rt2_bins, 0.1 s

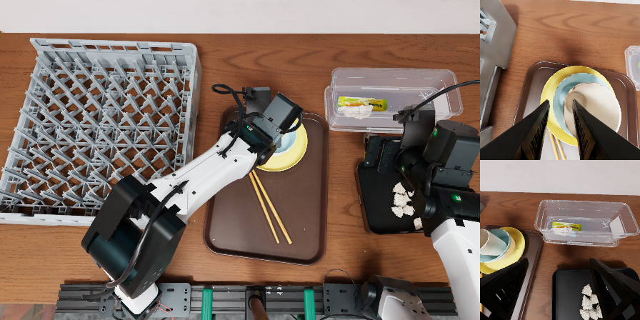R 330 -279 182, 75 2 -66, 3 -100 0, 90. L 394 -4 107, 60 -1 -80, 3 -100 4, 32. Camera 63 34 791, 34 1 -94, 0 -100 -1

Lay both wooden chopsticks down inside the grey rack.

0 128 128 128 128 128 128 0 118 129 137 129 139 134 161
